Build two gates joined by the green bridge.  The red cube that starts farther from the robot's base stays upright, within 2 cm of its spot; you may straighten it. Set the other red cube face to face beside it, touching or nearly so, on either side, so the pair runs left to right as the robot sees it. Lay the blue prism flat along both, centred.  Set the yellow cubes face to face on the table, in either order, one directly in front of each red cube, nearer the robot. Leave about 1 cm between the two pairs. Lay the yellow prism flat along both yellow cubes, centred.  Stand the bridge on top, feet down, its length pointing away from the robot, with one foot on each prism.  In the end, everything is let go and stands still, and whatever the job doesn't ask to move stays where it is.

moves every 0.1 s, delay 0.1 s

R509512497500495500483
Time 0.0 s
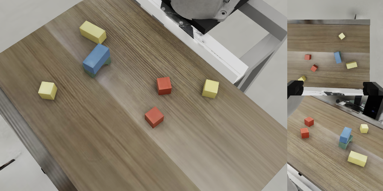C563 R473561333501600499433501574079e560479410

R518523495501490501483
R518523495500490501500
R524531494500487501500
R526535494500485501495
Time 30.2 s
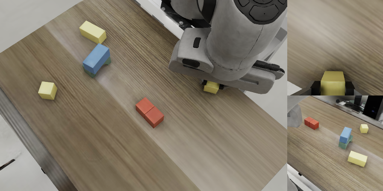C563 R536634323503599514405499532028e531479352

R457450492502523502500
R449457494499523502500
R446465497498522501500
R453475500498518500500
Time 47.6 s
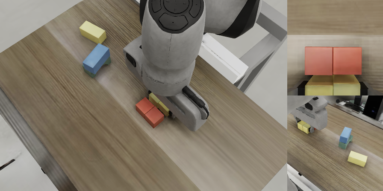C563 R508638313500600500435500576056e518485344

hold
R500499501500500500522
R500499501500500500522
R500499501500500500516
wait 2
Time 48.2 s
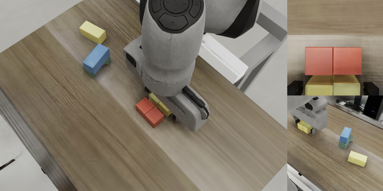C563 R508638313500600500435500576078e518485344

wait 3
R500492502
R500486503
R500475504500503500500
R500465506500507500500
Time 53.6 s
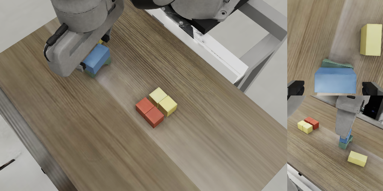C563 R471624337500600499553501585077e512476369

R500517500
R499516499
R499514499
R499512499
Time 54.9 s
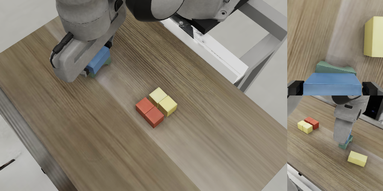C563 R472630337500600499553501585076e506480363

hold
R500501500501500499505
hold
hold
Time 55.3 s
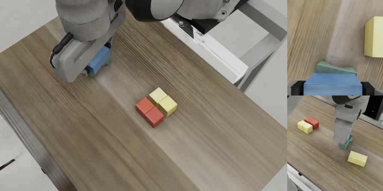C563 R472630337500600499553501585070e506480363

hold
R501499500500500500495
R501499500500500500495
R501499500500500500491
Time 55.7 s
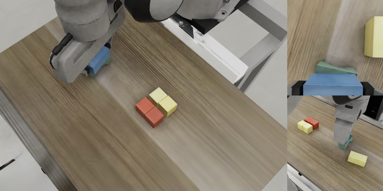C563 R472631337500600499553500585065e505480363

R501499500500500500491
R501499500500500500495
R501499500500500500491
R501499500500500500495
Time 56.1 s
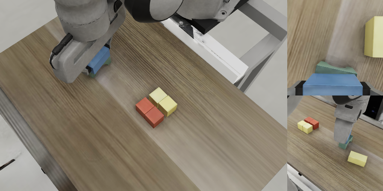C563 R472631337500600499553500585061e505480363

R501499500500500500495
R501499500500500500495
R500499500500500500506
hold
hold
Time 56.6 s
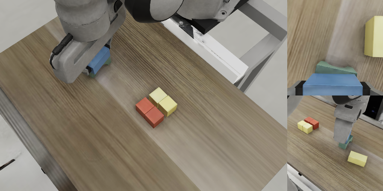C563 R472631337500600499553500585061e506480363

R501492501500498500500
R502486502500496500500
R506479496500488500500
R511474491499481501500
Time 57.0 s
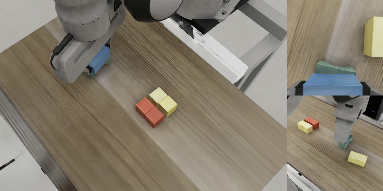C563 R472630337501600500551499586061e507479364

R518475484499476501500
R523478482499473501500
R527483480499472501500
R528487479499471501500
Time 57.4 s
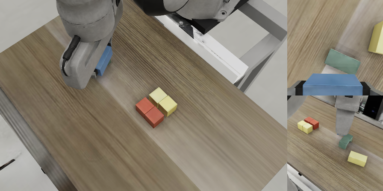C563 R476624331501600500531500595061e513476367

R528491479499471501500
R527493478500471501500
R526495478500471501500
R526496478500472501500
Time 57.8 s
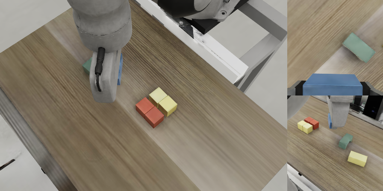C563 R484622324502600500503500600061e518475367

R525497476499472501500
R524498475499471501500
R523499474499471501500
R522502473500471501500
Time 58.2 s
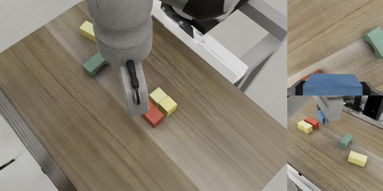C563 R492622317501600500475501597061e520475366

R521505474500472501500
R519509476500475500500
R516510480500479500500
R511514484500483500500
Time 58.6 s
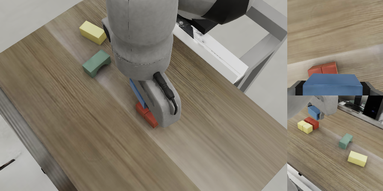C563 R498622311500600500451500587061e521476364

R507516488500485500500
R503517490500487499500
R501517492499489499500
R500514493498492499500
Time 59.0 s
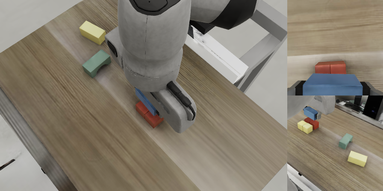C563 R501624308500600502439499579061e519477360

R499514493498495500500
R499514494497497500500
R499514494497498500500
R500512494
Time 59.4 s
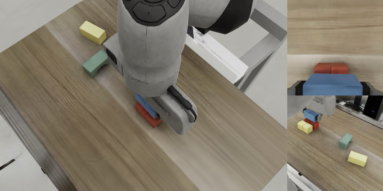C563 R501627308501600502435499576061e517479357

R500510495
R500507494
R500506494
R500505494
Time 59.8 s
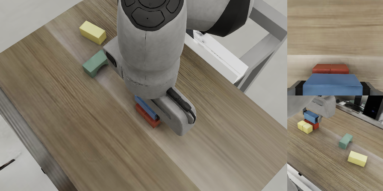C563 R501629308501600502434499575061e516480355

R501504495
R501504496
R501503498
R500502499
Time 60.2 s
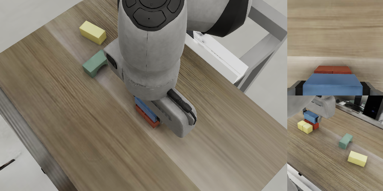C563 R501630307501600500434500575061e515480354

hold
hold
hold
hold
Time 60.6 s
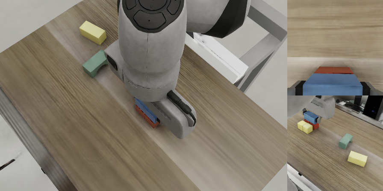C563 R501630306501600500434501575061e515481353

hold
R500499500500500500517
R500499500500500500517
R500499500500500500513
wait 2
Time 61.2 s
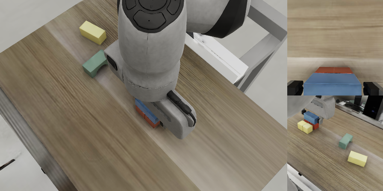C563 R501630306501600500434501575078e515481353

hold
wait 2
R500492501
R500486502
R500480503
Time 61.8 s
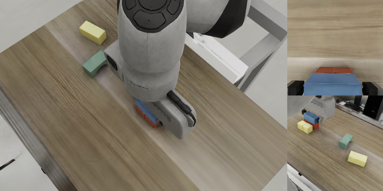C563 R501630306501600499434501575077e515481354

R500476506
R501474509
R502473511
R494476524502497501500
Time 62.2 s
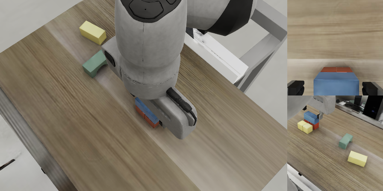C563 R501625305501600498435502576077e517478358

R486479536502495501500
R480483544502494501500
R476487549503493500500
R476490551504493499500
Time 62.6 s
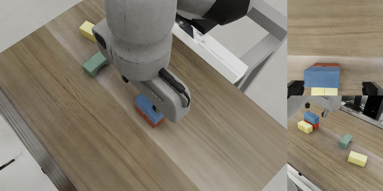C563 R496620311500600498433501574077e521475366

R476492551505493498500
R483494539504494498500
R484495538504494496500
R483497539504494495500
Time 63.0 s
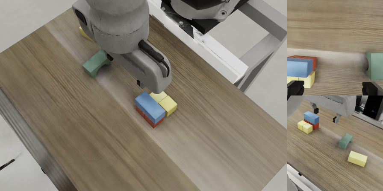C563 R489619323501600502429500570077e523473371

R479498545505494494500
R484498536503495495500
R484499537502495496500
R484500538501494496500
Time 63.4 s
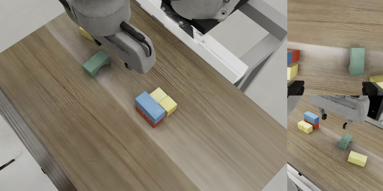C563 R483619333505600505426500568077e523473374

R481501543501493495500
R486500535501494496500
R485502536500494497500
R485505536499493498500
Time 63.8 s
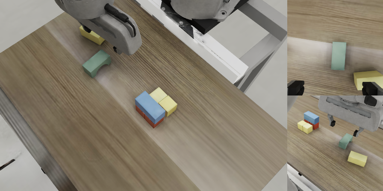C563 R476619343507600505424502565077e521473377

R483507540499492498500
R487507532499494498500
R488511529498494500500
R489514524498494501500
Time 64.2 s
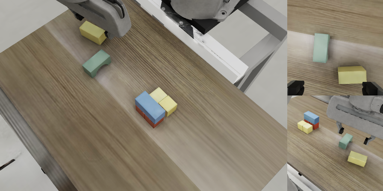C563 R471620352508600504421504561077e519473379

R490516523498494501500
R493515519499495501500
R495516515499496501500
R497516511499497502500
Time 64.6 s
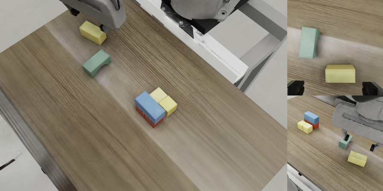C563 R468623358506600503419503558077e514474378

R498516508498497502500
R500516508499498502500
R501514506
R502514504499498501500
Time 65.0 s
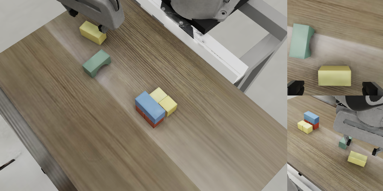C563 R466626360504600502418502557077e509475376

R502513503499498502500
R502514503498499503500
R503512503
R504509504
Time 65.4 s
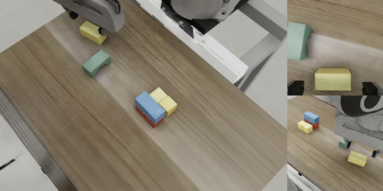C563 R466628360501600500417501556077e505477375

R504507504
R504504503
R503503503
R503503503
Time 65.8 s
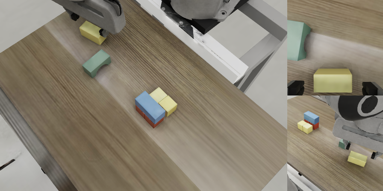C563 R466629360500600500418500557077e503478375

R503503503
R503503502
R502502501
hold
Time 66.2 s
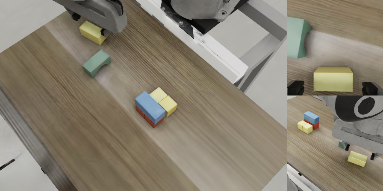C563 R467630361500600500417500556077e502478374

hold
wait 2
R497506499
R496512498
R496514498
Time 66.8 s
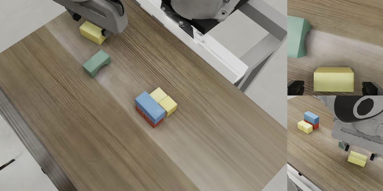C563 R467631361500600500417500556077e501479374

R496516498
R495516498
R495515498
R495513498
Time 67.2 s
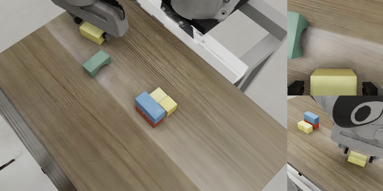C563 R467634361500600500417500556077e497481372

R496512498
R497511498
R498508498
R498506498
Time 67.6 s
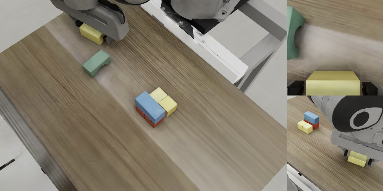C563 R467637361500600500417500556077e493484371

R497504498
R497503498
R497501498
R496500498
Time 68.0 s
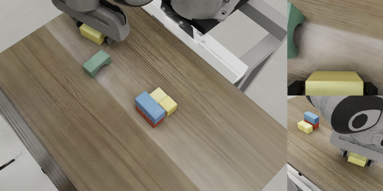C563 R468637361500600500417500556077e492485371

R497500498500499500495
R497500498500499500495
R498500499
R498500499500499500505
R498500499
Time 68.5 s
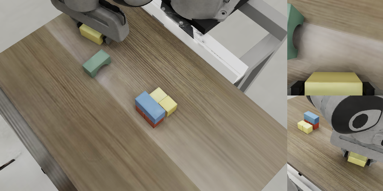C563 R467637361500600500417500556070e492485371

R498500499
hold
R499500499500500499495
R500500500500500499495
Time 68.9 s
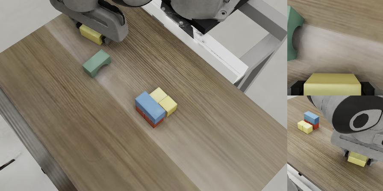C563 R467637361500600500417500555070e492485371

R501500500501500499491
R501500501501501499491
R501500501501501499491
R501500500501500499491
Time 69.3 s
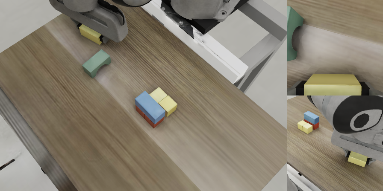C563 R467637361500600500417500555060e492485371

R501500500500500499495
R501500500500501499495
R501500500500501499495
R501500500500501499506
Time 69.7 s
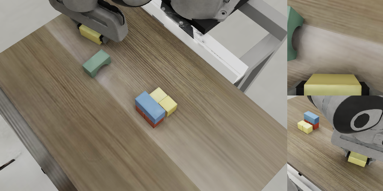C563 R467637361500600500416500555060e492485371

hold
hold
R502493500
R503487501
R506474498502502495500
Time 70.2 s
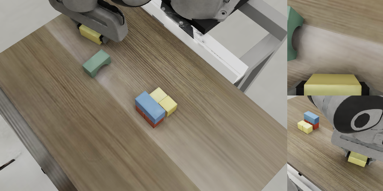C563 R467637361500600500416500555060e493484371

R508462496504503493500
R517449481506505492500
R527440466506507492500
R536447456505507495500
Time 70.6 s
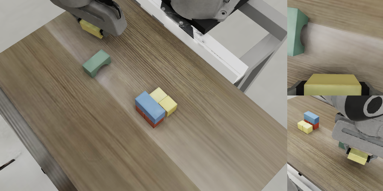C563 R469631360510599506418505557060e503479372

R540457456504507498500
R540467462503507500500
R532479475502505501500
R532485476502505502500
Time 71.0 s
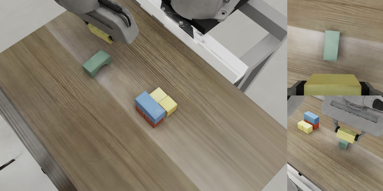C563 R477619347515598511422505562060e520473378

R533489474501505503500
R537490468501506504500
R532491474501505504500
R533493472499505504500
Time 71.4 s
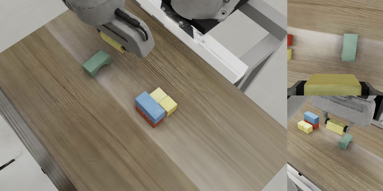C563 R485617339513598513424501565060e525472379

R533495471498506505500
R536497467497506505500
R530497473497505505500
R529501471494505506500
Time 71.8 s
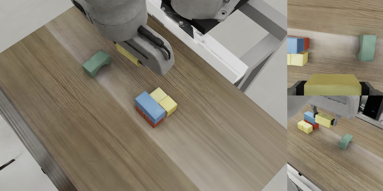C563 R493616330510598514426498568060e527472377

R529505469492506506500
R532509465490507507500
R527510474492506505500
R526516478493506504500
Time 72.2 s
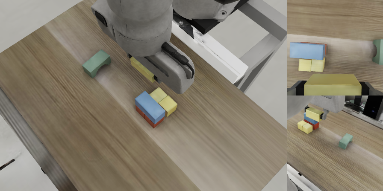C563 R500617321504600509429497570060e529472374

R521518481493505503500
R519520482493505502500
R516518485494504501500
R512517488496503501500
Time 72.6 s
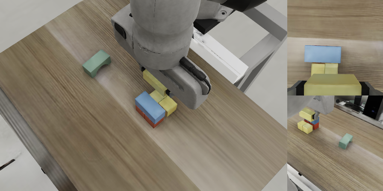C563 R506621316501600503432498573060e526474368

R508516490497502500500
R505515491497502500500
R503514492497502500500
R503513493497502500500
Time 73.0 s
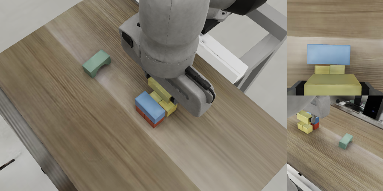C563 R508625315500600502433498574060e523476362

R503512494497502500500
R503512494
R502512494
R502509494
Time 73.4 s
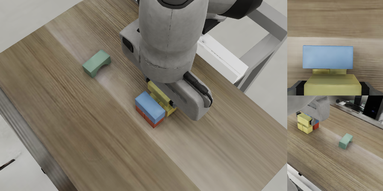C563 R507628314500600502434499575060e521478358

R503506494
R503503494
R503501494
R503501495
